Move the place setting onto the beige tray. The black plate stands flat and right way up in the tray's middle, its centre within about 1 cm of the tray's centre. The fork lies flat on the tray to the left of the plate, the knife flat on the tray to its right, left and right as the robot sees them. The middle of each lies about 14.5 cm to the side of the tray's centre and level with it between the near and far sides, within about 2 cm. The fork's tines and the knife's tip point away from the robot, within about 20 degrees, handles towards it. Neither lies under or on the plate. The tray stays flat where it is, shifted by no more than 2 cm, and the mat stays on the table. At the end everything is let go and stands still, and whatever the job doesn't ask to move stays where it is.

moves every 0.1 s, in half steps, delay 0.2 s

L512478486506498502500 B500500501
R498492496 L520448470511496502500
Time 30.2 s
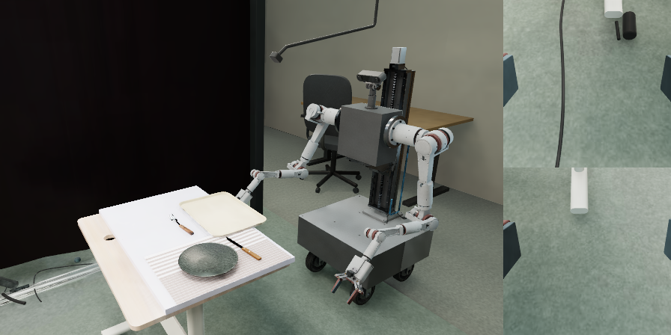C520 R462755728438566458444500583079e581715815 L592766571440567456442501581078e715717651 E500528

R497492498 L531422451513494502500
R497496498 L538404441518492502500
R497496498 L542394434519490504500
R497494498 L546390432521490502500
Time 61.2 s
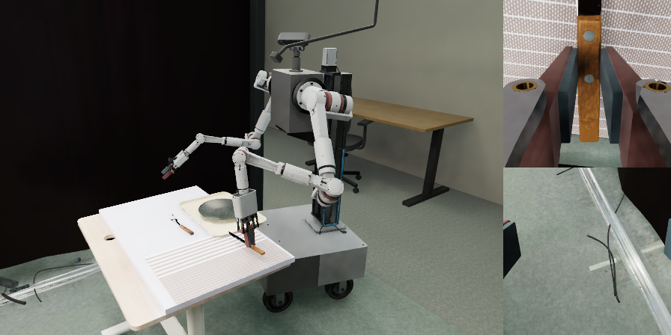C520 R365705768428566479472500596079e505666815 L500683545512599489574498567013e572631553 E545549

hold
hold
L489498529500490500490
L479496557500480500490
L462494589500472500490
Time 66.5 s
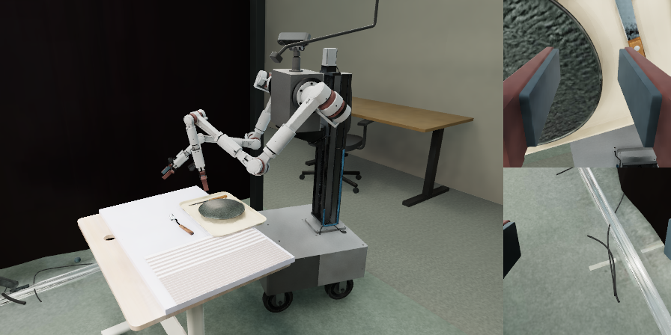C520 R365705768428566479472500596079e505666815 L447670643517598504484498599036e504630610 E545549

L462500402498554501505
L462498402498552501508
L462498402498552501506
L463498404499552498508
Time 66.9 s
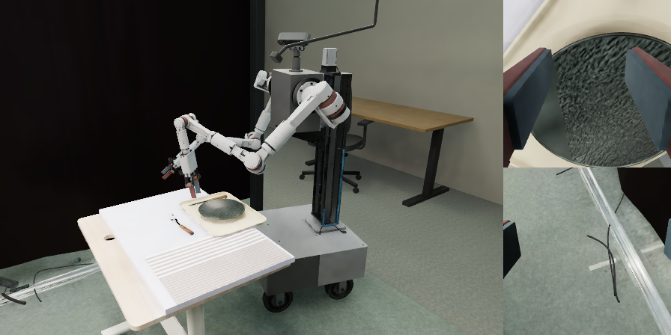C520 R365705768428566479472500596079e505666815 L438670623516599497527498596044e502620597 E545549

L463498404499552498505
L466498418498544501506
L475498434498536501500
L487500464500520500500
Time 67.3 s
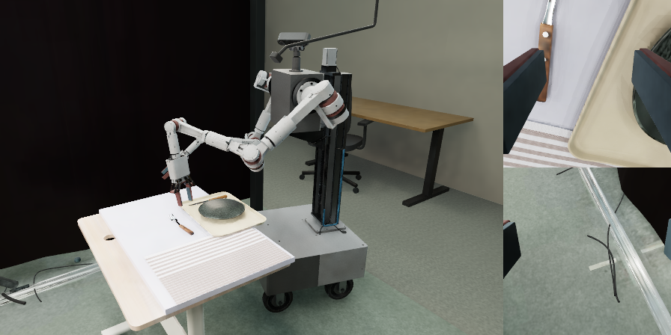C520 R365705768428566479472500596079e505666815 L430670604514599491562498578051e500610588 E545549

L499498489
hold
hold
hold
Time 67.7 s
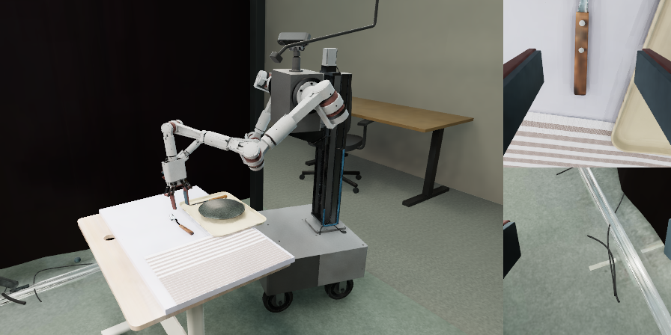C520 R365705768428566479472500596079e505666815 L428671597512599489571499570053e501608584 E545549

L500524496500502500494
L502546492500506500494
L506558490499508498487
L505562488500506500491
L506556490500506500489
L507546492499506498494
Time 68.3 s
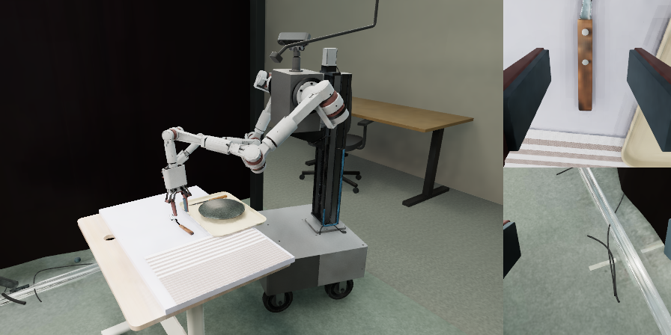C520 R365705768428566479472500596079e505666815 L427679596511599489574499567043e502611584 E545549

L504532495
L504524495
L503522496
L504522498
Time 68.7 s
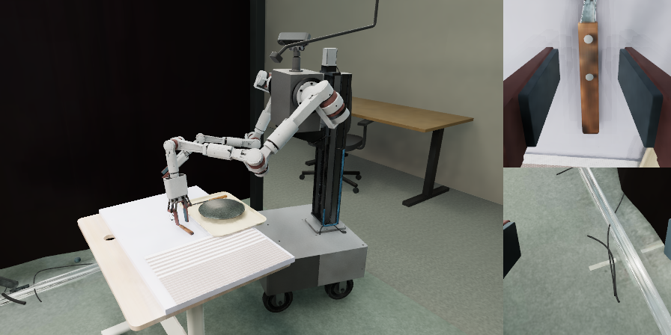C520 R365705768428566479472500596079e505666815 L428688594511599488576499565035e504614584 E545549

L502512499
L502504499
L502500499500500500465
L500500500500500500465
